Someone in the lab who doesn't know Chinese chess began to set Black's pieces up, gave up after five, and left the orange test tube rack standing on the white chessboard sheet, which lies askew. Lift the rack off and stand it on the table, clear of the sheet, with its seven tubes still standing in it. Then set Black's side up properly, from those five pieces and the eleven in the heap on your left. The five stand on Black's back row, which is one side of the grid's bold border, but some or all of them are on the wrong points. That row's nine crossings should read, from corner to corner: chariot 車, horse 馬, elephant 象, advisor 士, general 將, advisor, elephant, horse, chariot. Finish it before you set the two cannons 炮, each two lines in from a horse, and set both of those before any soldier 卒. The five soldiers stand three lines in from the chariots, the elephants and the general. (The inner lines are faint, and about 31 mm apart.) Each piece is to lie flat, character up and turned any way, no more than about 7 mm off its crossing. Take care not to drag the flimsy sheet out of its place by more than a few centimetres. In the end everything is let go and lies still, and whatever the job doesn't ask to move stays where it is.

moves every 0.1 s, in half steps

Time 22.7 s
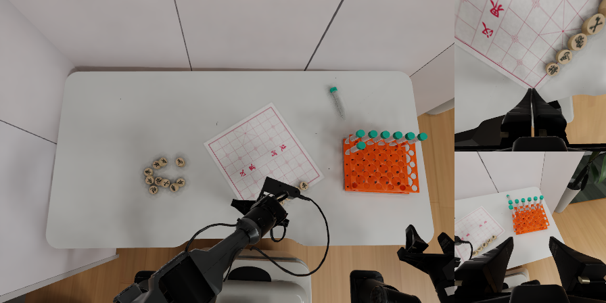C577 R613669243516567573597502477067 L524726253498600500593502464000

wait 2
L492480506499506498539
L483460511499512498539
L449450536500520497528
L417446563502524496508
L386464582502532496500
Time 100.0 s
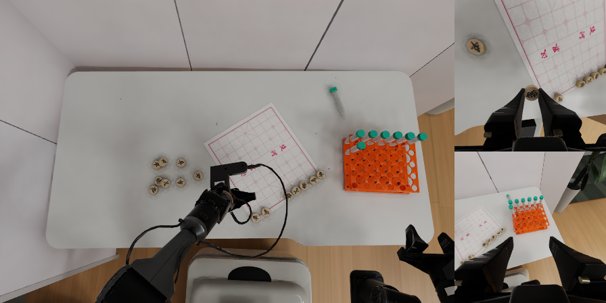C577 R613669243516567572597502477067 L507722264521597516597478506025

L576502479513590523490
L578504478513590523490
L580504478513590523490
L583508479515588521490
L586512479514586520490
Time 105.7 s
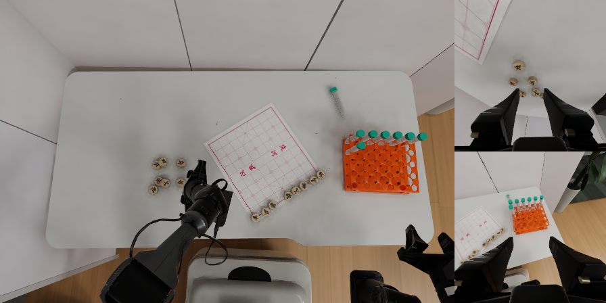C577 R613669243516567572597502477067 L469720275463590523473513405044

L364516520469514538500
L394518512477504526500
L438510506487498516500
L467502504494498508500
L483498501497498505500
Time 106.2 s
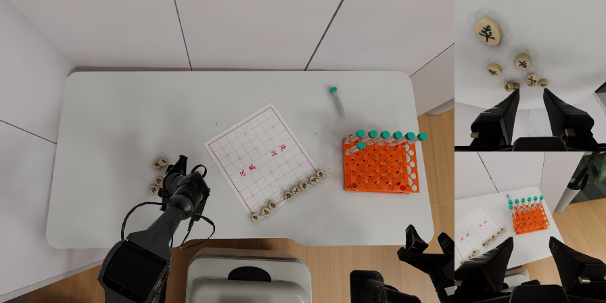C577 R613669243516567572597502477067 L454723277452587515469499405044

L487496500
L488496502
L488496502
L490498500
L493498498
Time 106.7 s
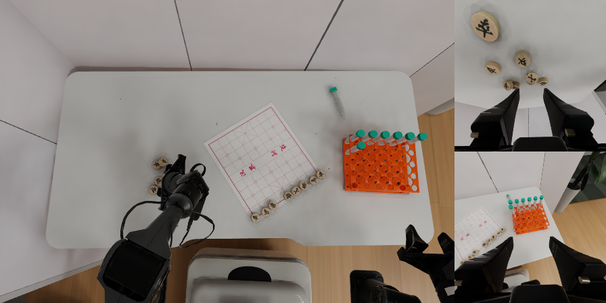C577 R613669243516567572597502477067 L453723277451586514469498405044

L496498498
hold
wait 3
L497512500
L493522498
L495540497
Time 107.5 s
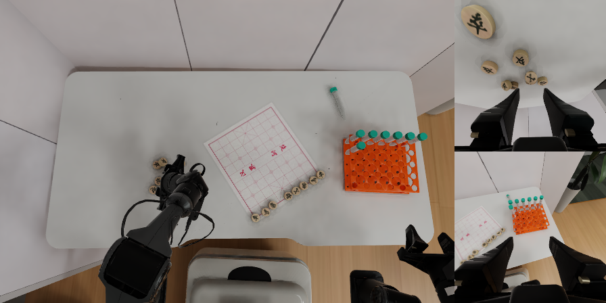C577 R613669243516567572597502477067 L452724277450585513469496405044

L499556496
L503556497
L504550499
L504532499
L503518497
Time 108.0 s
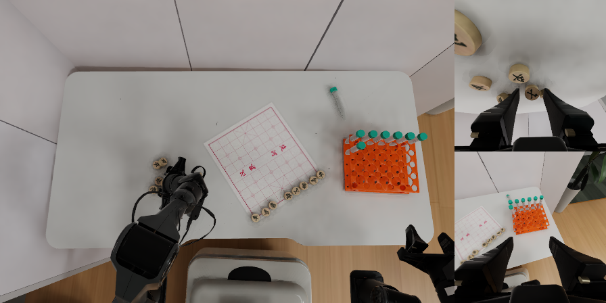C577 R613669243516567572597502477067 L451733277450585513469496405044

L503508497
L503506495
L503506495
L503506495
L502506496499500498487
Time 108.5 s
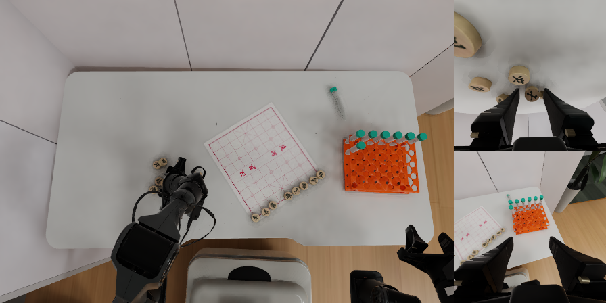C577 R613669243516567572597502477067 L451733277450586513469497405041

L502504496500500500487
L500504497500500500462
L502504499500500500468
L503484500500502500477
L501466502498502501477
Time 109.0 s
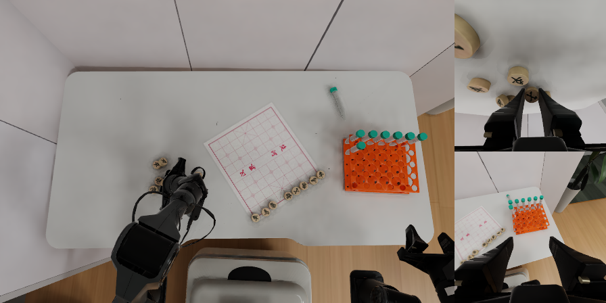C577 R613669243516567572597502477067 L451733277450586514469497405024

L511446501502498496477
L519430498505494493490
L569436493516488482490
L614446488524486473490
L653466482527478460490
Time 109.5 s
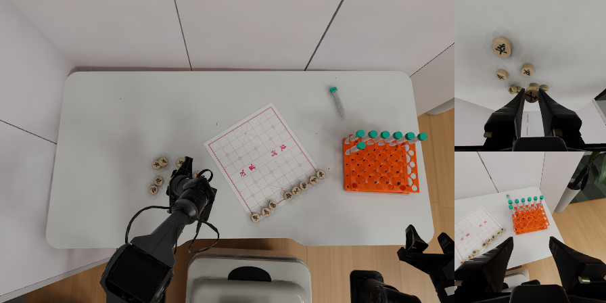C577 R613669243516567572597502477067 L463723276458589519472508404024

L670478478526470450490
L678486479521460444490
L683490478516454441490
L683490478508446440490
L683494475499442442490
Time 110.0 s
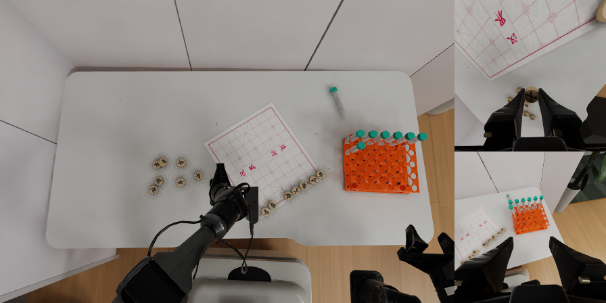C577 R613669243516567572597502477067 L497722271484596522506524403024

L685498473490438446490
L683500472484438451490
L677504470478442461490
L666508466476446468490
L633514470480462478490
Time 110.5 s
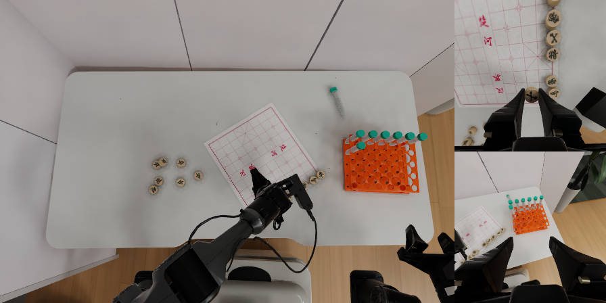C577 R613669243516567572597502477067 L533725267506599512548508413024

L604516472483476485490
L560508482489488493490
L530498489493494495490
L514492491
L512490496
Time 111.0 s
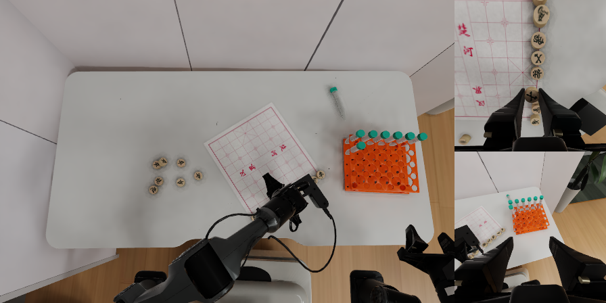C577 R613669243516567572597502477067 L542728264508599507554502416024

L509490495
L509490495
L507490497
L506492498
L503494500
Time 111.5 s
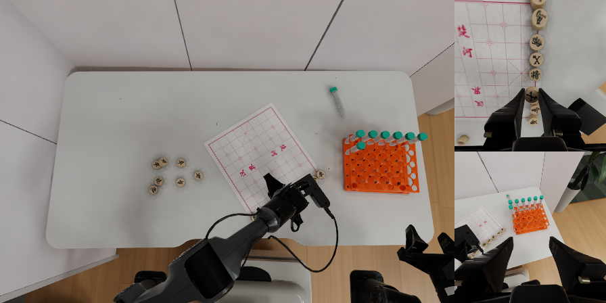C577 R613669243516567572597502477067 L542727264510599507555500416024

L503494500
L501496502
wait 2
L505514493
L509530485
L506528488
L502526490
L499520496
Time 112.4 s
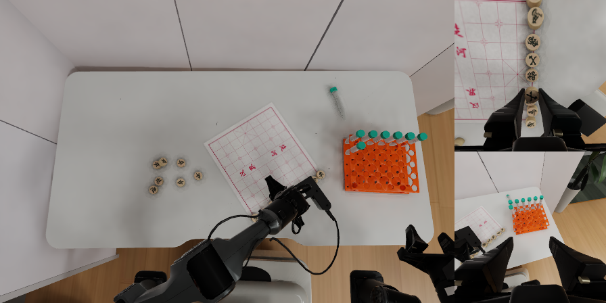C577 R613669243516567572597502477067 L544728262510599507555500416024

L497516500
L497516500
L499516498
L499512498
L499508498
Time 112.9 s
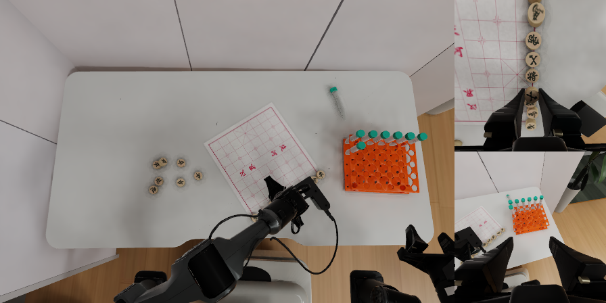C577 R613669243516567572597502477067 L543730262510599506555500417024

L500514500
L500522500
L500522500
L500518500
L500510500500500500504
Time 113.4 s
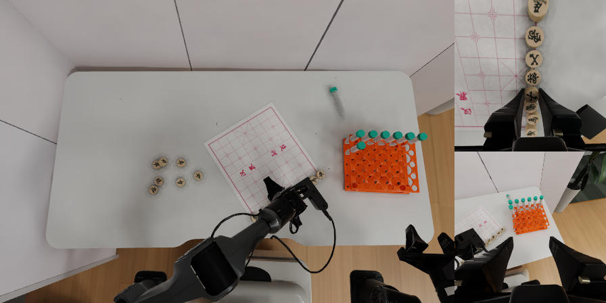C577 R613669243516567572597502477067 L543734262510599506555500417024

hold
hold
L500500500500500500490
hold
L502498499500500500514
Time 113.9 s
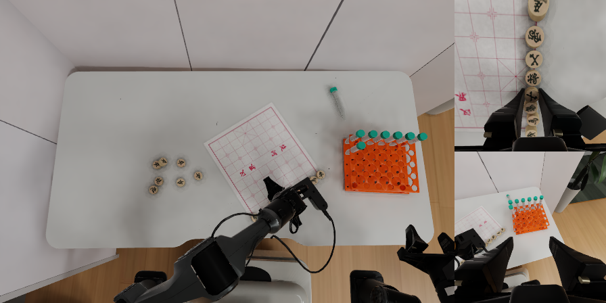C577 R613669243516567572597502477067 L543734262510599507555500417026

L502498499500500500511
L500482500500500500506
L501466502
L494446502500502500505
L487428506500502500505
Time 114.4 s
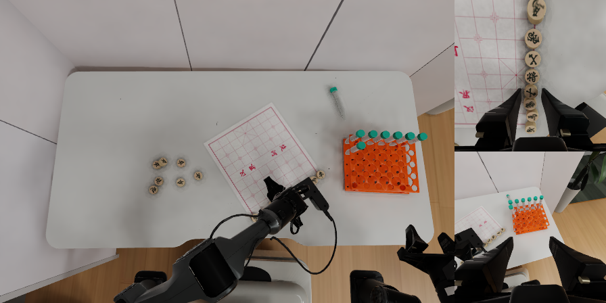C577 R613669243516567572597502477067 L543732262510599507555500417037

L443430513500504497500
L401440521501502494500
L362462530499500493500
L348480536501500492500
L348488536504500489500
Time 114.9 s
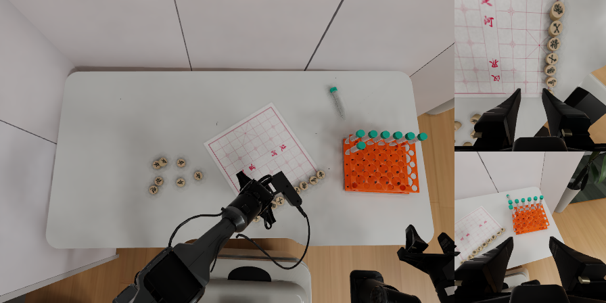C577 R613669243516567572597502477067 L520722265513599505555497417039

L348490536506500488500
L350490534507498487500
L348490536510496487500
L349490533513492487500
L349492533514490489500
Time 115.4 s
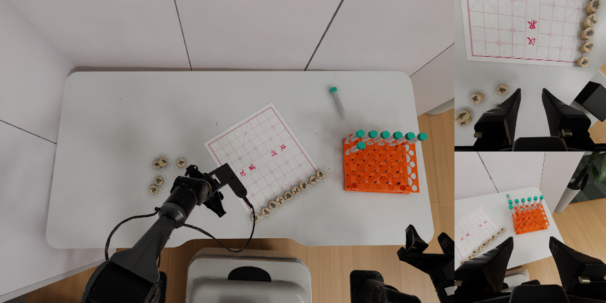C577 R613669243516567572597502477067 L488721270521597509559494419039

L346494533514486491500
L346496533514482491500
L350502532513480494500
L356508529513478494500
L384514522510480497500
